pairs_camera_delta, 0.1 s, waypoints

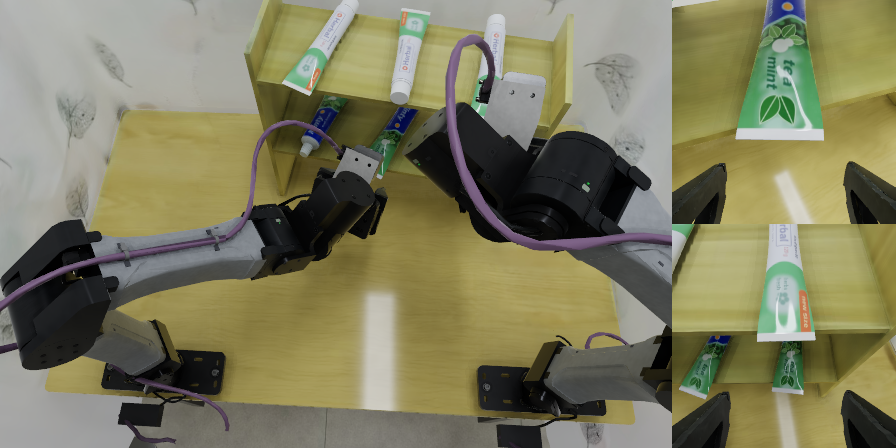R 182 -97 599, 18 -47 87, 98 19 -11, 58. L 43 -62 803, 41 -45 79, 88 42 -22, 61. Camera 893, -2 -41 -91

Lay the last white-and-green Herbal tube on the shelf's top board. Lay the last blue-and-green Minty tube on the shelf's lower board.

R: position x=+1 y=+2 z=+2 rotation rx=-0.6 ry=-0.1 rz=-0.6 grip=+1 | L: position x=+0 y=-1 z=+0 rotation rx=+0.2 ry=+0.2 rz=+0.4 grip=-1
